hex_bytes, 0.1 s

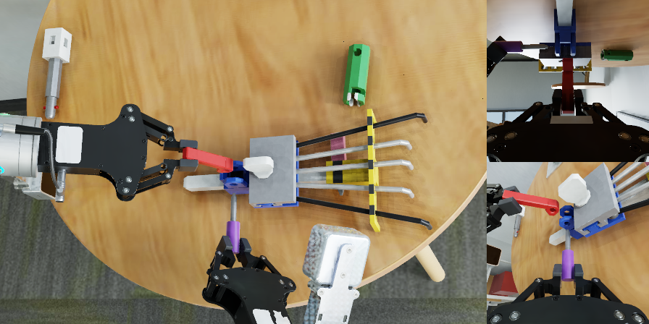R -214 673 131, -43 46 78, 71 70 -2, 12. L -247 611 217, 88 47 0, 1 -2 100, 11. Camera 715, -28 91 31, 96 29 0

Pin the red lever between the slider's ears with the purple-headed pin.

80080080080380B806FFF8027FA8058018027F5FFF
